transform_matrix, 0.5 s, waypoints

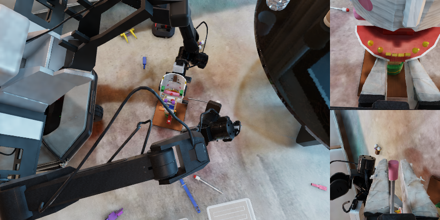R 492 -9 197, 43 74 -51, -11 -52 -85, 13. L 334 70 120, -23 -93 -27, -97 24 1, 24. Camera 298 -308 987, 0 33 -94, 100 0 0
right matrix: 0.898 -0.109 0.427 0.492 -0.417 -0.523 0.743 -0.009 0.142 -0.846 -0.515 0.197; gripper: 0.013
left matrix: -0.060 -0.970 -0.234 0.334 -0.268 0.242 -0.933 0.070 0.962 0.007 -0.274 0.120; gripper: 0.024

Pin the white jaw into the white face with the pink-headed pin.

right matrix: 0.897 -0.109 0.427 0.492 -0.418 -0.522 0.743 -0.009 0.142 -0.846 -0.514 0.197; gripper: 0.000
left matrix: -0.051 -0.972 -0.229 0.331 -0.226 0.235 -0.945 0.063 0.973 0.003 -0.231 0.120; gripper: 0.000
